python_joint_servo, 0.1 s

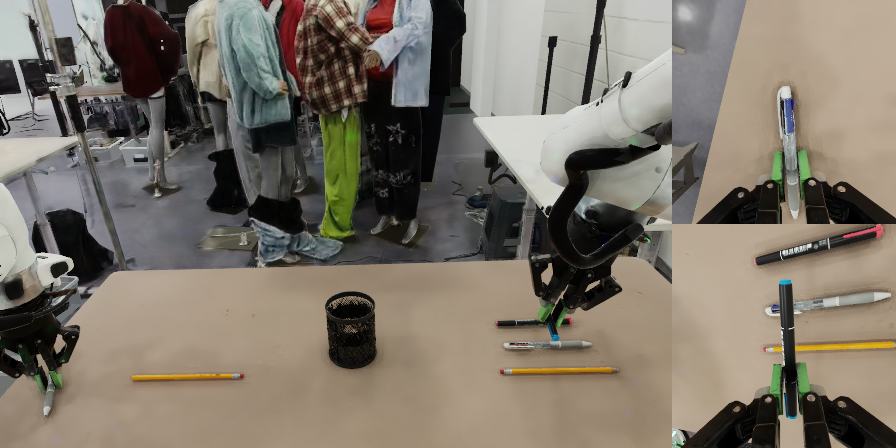R joints -16 -10 19 -139 26 131 -4, 476 -332 99, 4 28 -96, -14 -95 -29, 10. L joints -6 -5 14 -147 3 143 -19, 441 470 15, 0 0 -100, 42 -91 0, 10. Camera -140 -56 555, 90 6 -43, 4 -100 -6
right.servo_j([-0.281, -0.171, 0.332, -2.432, 0.451, 2.291, -0.078])
right.gripper.move(0.010)
left.servo_j([-0.112, -0.080, 0.251, -2.572, 0.044, 2.502, -0.329])
left.gripper.move(0.010)

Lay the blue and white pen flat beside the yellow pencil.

right.servo_j([-0.242, -0.221, 0.334, -2.472, 0.536, 2.278, -0.109])
right.gripper.move(0.000)
left.servo_j([-0.113, -0.080, 0.252, -2.572, 0.044, 2.502, -0.329])
left.gripper.move(0.000)
